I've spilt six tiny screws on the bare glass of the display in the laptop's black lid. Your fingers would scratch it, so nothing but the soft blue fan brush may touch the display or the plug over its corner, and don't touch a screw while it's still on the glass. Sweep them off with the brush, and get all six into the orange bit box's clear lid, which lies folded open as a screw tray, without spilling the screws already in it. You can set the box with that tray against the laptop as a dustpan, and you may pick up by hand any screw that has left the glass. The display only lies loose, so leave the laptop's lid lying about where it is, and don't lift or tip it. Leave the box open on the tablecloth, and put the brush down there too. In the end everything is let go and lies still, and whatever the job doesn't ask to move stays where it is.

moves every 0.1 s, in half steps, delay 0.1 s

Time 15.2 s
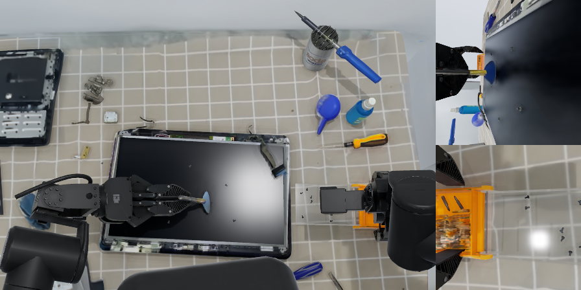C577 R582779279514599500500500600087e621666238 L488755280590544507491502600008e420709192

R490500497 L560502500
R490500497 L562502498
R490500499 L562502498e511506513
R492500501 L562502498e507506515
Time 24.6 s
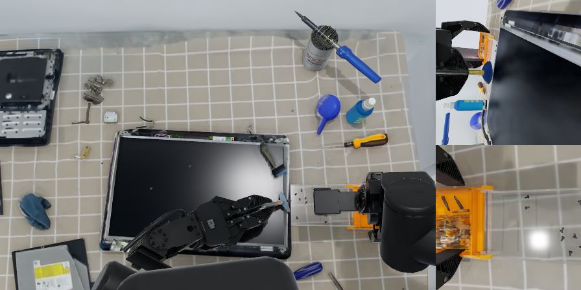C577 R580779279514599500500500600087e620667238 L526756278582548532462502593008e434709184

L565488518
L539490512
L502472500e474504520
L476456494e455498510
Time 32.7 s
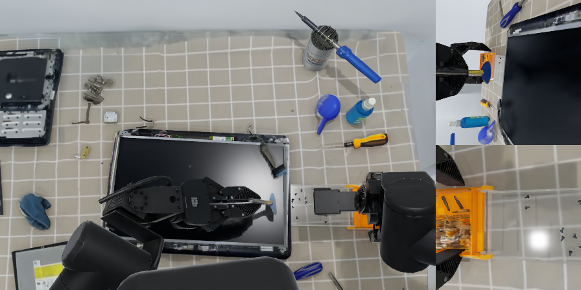C577 R580779279514599500500500600087e620667238 L517746278584554509488503599008e420711201

L420508523502504502493e494494483
L447510513
L447508513500500502493
L437506508500504502493
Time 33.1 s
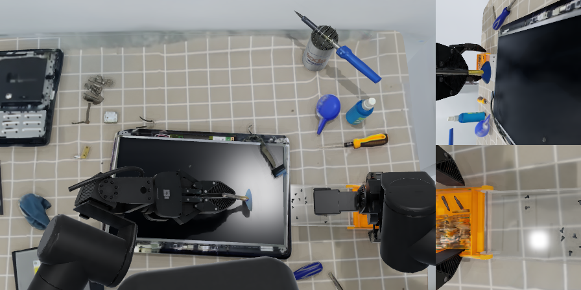C577 R580779279514599500500500600087e620667238 L506746280584554506491502600008e418710199

L420510517500504504493e486494499
L447508513e504500496
L449506513500502500493
L439506510500506500493
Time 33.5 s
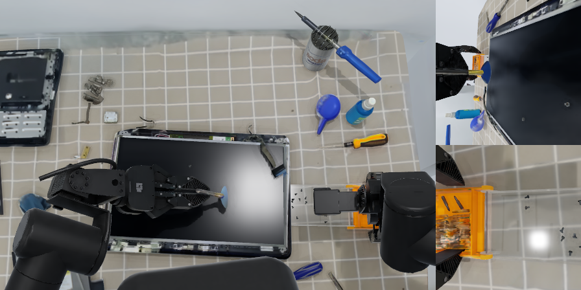C577 R580779279514599500500500600087e620667238 L494747282584555503495502600008e415709199

L420510519500504504493
L446506515
L446504515502502502493e491496507
L437504512500506500493e487496509
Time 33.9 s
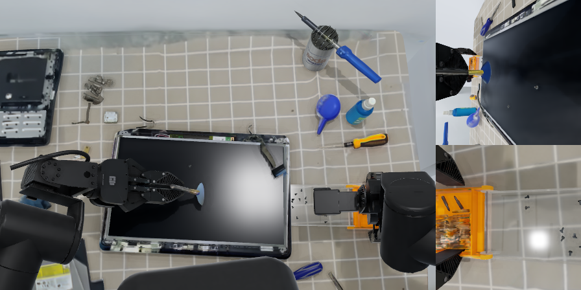C577 R580779279514599500500500600087e620667238 L482748284583556500498502600008e410707201

L422506519500504502493
L446506515
L447504513502502502493
L437504512500506500493
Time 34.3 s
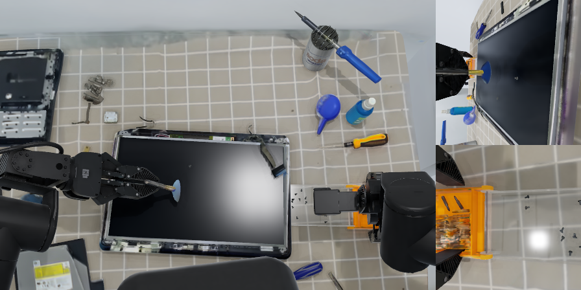C577 R580779279514599500500500600087e620667238 L471749286583556497502502600008e407706204

L420506519500504502493
L448504515
L449504511500502502493
L437504510500506502493
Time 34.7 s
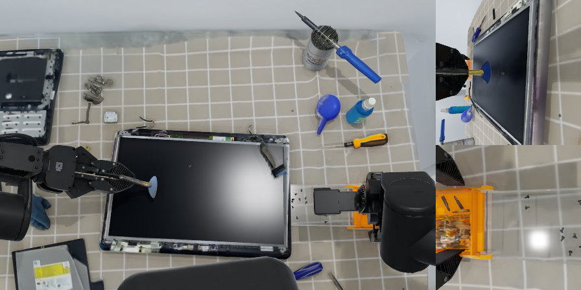C577 R580779279514599500500500600087e620667238 L459750288582556494505503600008e402704207

L434506516
L467514511500502500493
L492524501
L516522497
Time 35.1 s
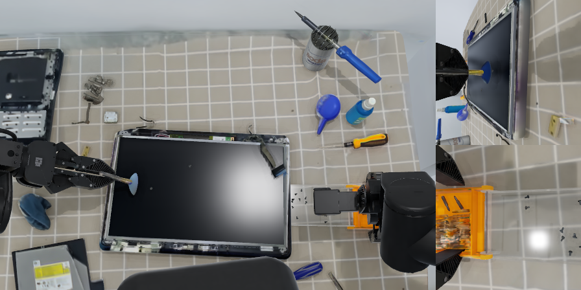C577 R580779279514599500500500600087e620667238 L450752290581558494507502600008e400702210

L535514495
L549506492
L555502489
L559502487
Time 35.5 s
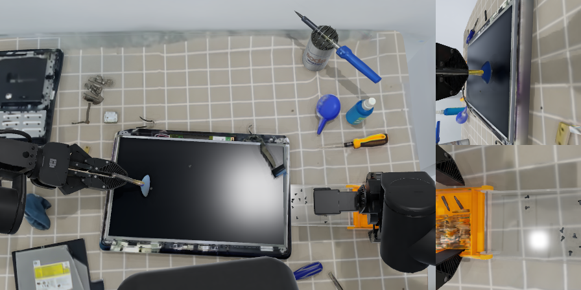C577 R580779279514599500500500600087e620667238 L457754290582557493507502600008e402704210

L559502487
L559502489
L559502487
L559502487
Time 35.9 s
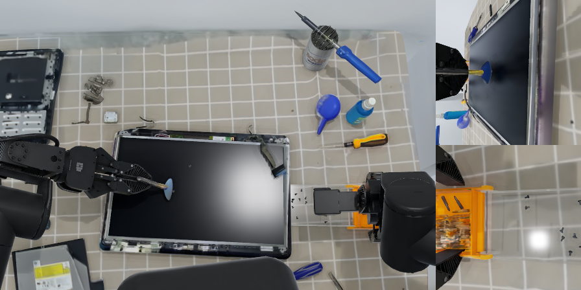C577 R580779279514599500500500600087e620667238 L469754288582557493507502600008e406706209

L559504487
L559504489
L559502489
L559500489
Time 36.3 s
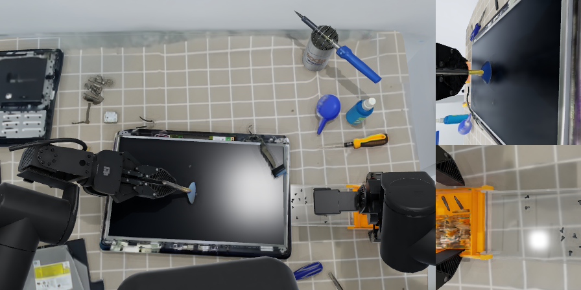C577 R580779279514599500500500600087e620667238 L480755287582557493507503600008e410708208

L559500489
L559500489
L559500489
L559500491
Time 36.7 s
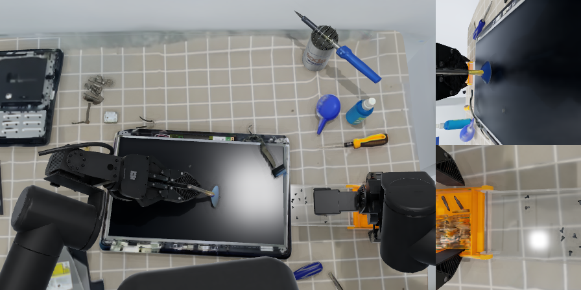C577 R580779279514599500500500600087e620667238 L492755285582557492507503600008e415710208

L559500491e513506509
L559500491e511504511
L557500489
L559500489
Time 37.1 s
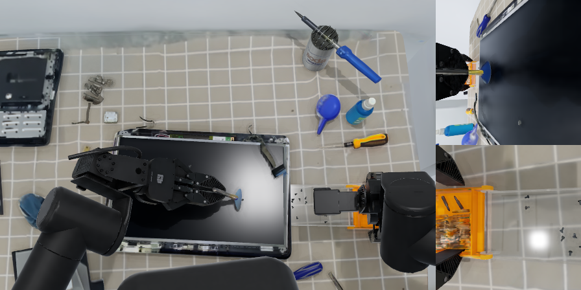C577 R580779279514599500500500600087e620667238 L503755283582557493507503600008e419711209

L559500489
L565500490
L571500491e520506520
L576500487e520504524
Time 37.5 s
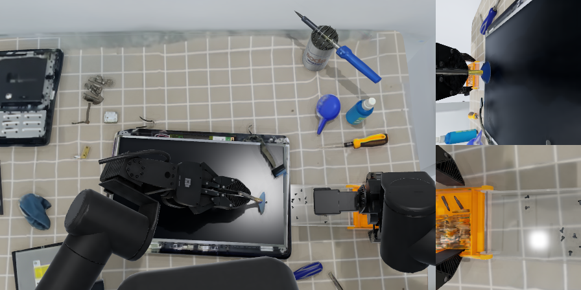C577 R580779279514599500500500600087e620667238 L516755282582557493507503600008e425713211

L572500487
L569500488
L561494490
L557490491
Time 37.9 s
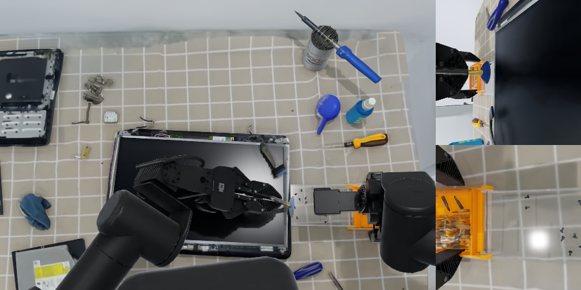C577 R580779279514599500500500600087e620667238 L530755279582557492507503600008e430714214

L520470498e496498522
L486452501e472494521
L459456510
L457464508
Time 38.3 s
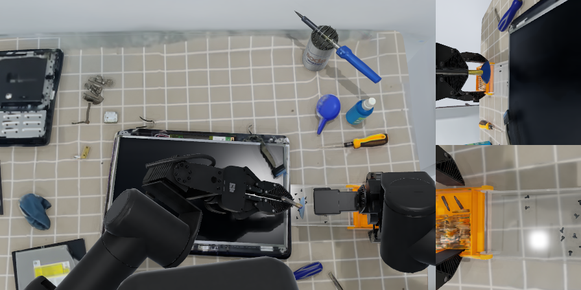C577 R580779279514599500500500600087e620667238 L532748279582557492508503600008e429714217

L469486509
L489496505
hold
hold
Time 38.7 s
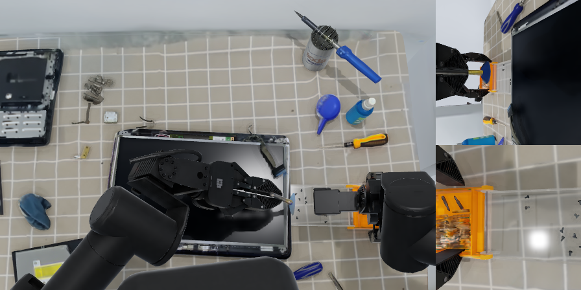C577 R580779279514599500500500600087e620667238 L527745280582557492508502600008e426713217

L490502503500502500493
L481502506
L456506522500502502493
L439506530500504502493
L441508533502504502493
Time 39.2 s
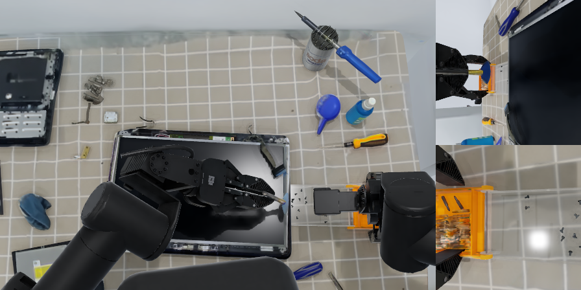C577 R580779279514599500500500600087e620667238 L522746281582557490510503599008e423713218

L441506531
L435506530500504502493
L426508537502504502493
L449506529e491496507
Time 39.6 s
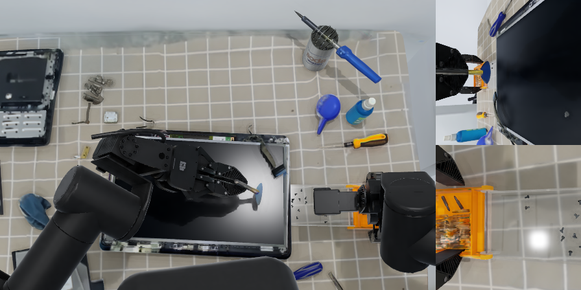C577 R580779279514599500500500600087e620667238 L510747287581557487514503599008e418711221

L449506527500502502493e495498508
L443506527500506500493
L428508538
L447506529500502502493
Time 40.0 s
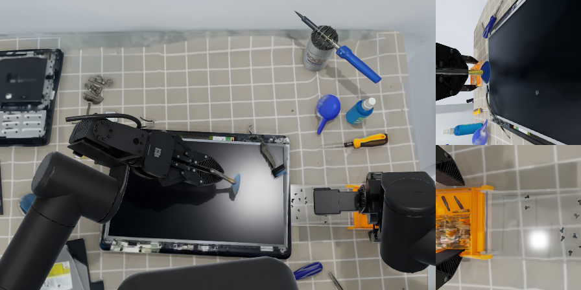C577 R580779279514599500500500600087e620667238 L499748292580557484518502598008e414709223

L449506525500504502493
L441504529
L426508537502504502493
L447504527
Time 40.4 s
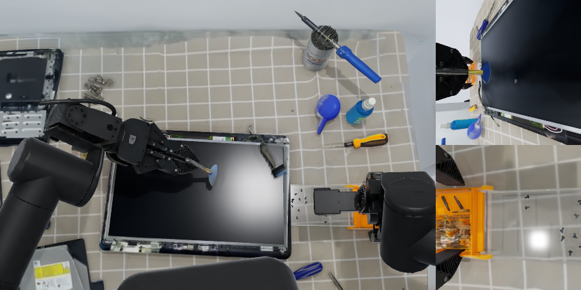C577 R580779279514599500500500600087e620667238 L488749297579558482521502598008e411707227

L449504527500502502493
L441506527500504500493
L428506536500504502493
L454504524
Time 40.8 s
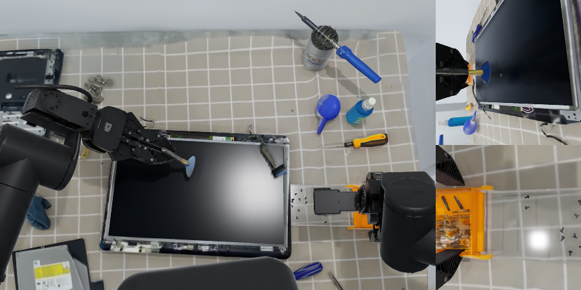C577 R580779279514599500500500600087e620667238 L477750301579558479524503597008e408704231

L472510518
L477518510500504500493
L494520503
L516520496
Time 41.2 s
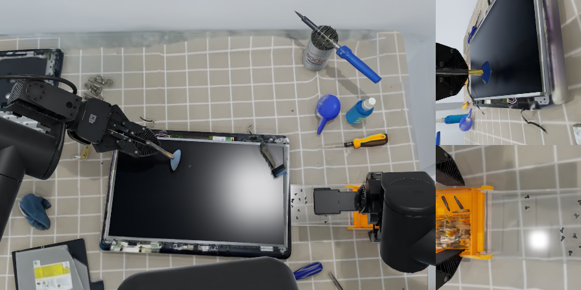C577 R580779279514599500500500600087e620667238 L471752305578559478525503597008e406702235

L543514486
L554508479
L558502477e530522481
L558502477e532522481
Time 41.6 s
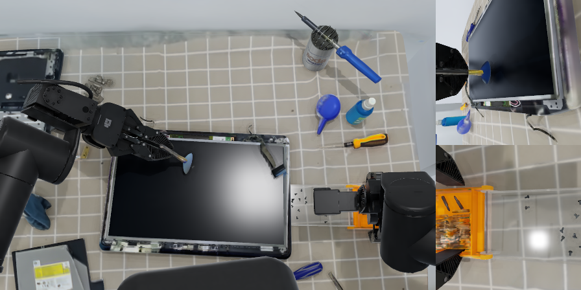C577 R580779279514599500500500600087e620667238 L478754303578559478525503597008e408703234

L558500479
L556502479
L558502477
L558502477
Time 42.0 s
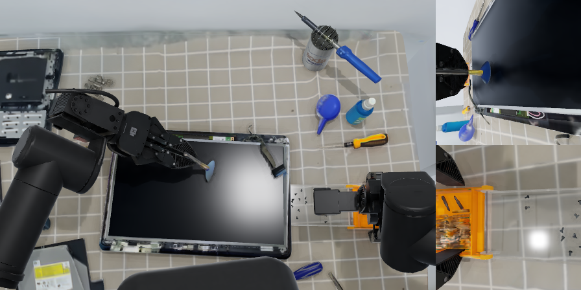C577 R580779279514599500500500600087e620667238 L490755299578559478525503597008e414707232

L558502479
L558502477
L558502477
L558502477
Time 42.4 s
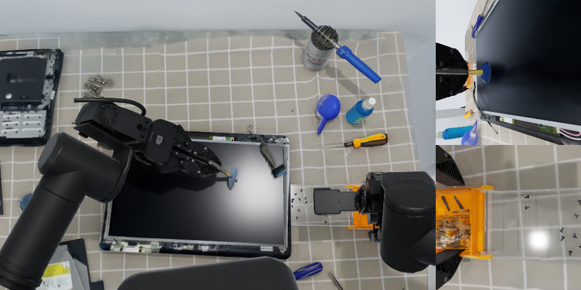C577 R580779279514599500500500600087e620667238 L501755295578559478525503597008e418709231

L558502477
L558502477
L563502476
L565502474e518504504
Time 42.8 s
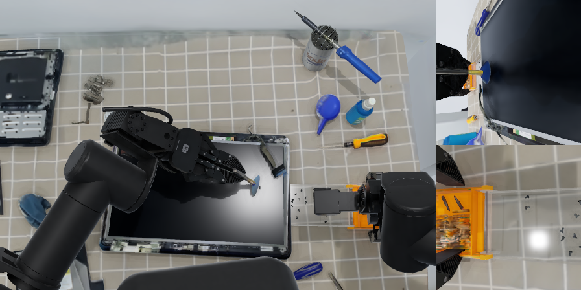C577 R580779279514599500500500600087e620667238 L513755291578559478525503597008e423711230

L569502472e518502506
L569502474
L569500474
L565496476
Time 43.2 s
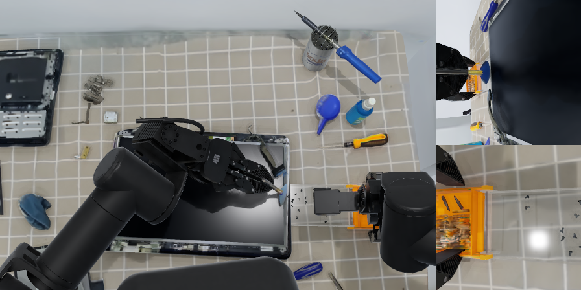C577 R580779279514599500500500600087e620667238 L526755287578559478525503597008e428711231

L560492479
L537492487e507498511
L502474498e483494512
L473456510
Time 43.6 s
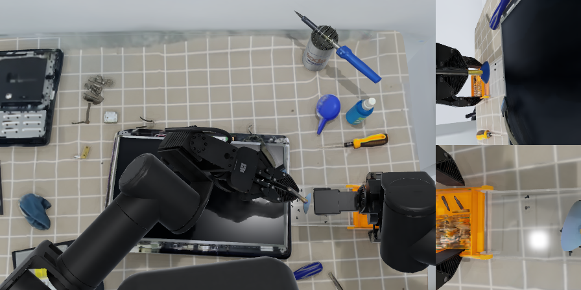C577 R580779279514599500500500600087e620667238 L535753283578558477526503597008e433712231

L464454515
L456464520
L468484515
L489494509
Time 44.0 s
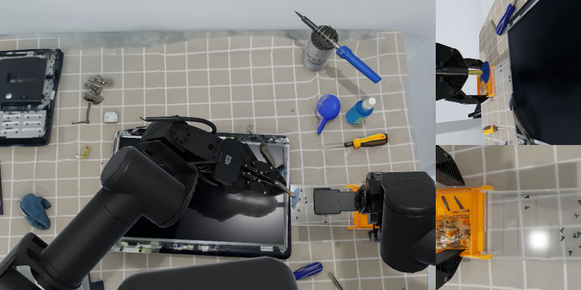C577 R580779279514599500500500600087e620667238 L528746285578559477526503597008e428711233

hold
hold
R502504498 L496496500502500500493
R506506499 L492496501506502503493
R506504499 L476496502511504511493
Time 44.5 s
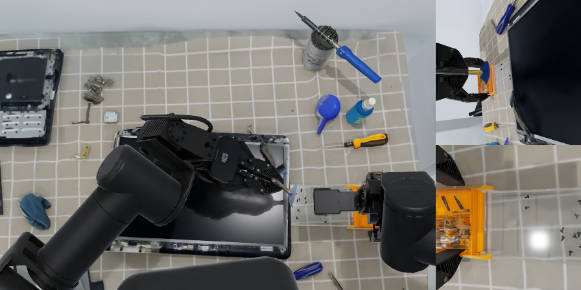C577 R579780279514599500500500600087e620667238 L527745286578559478526502597008e426710233

R506502499 L462494502515504515493
R504502498500500500522 L449486503522506520493
R504502498500500500522 L442488501526510524493e437472524
R506502499500502498519 L440486500528510525493e433464532
